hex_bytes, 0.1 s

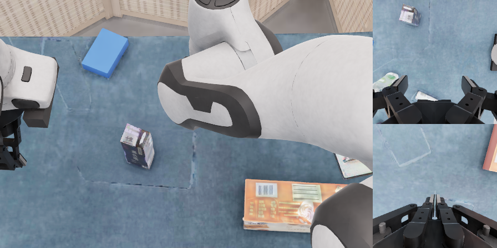R 55 875 452, 4 100 -1, 10 -1 -99, 2. L -250 711 313, 0 100 0, -5 0 -100, 85. Camera 1013, 0 91 42, 100 0 0

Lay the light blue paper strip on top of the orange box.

88685B808800800800FF5800800800800800800003
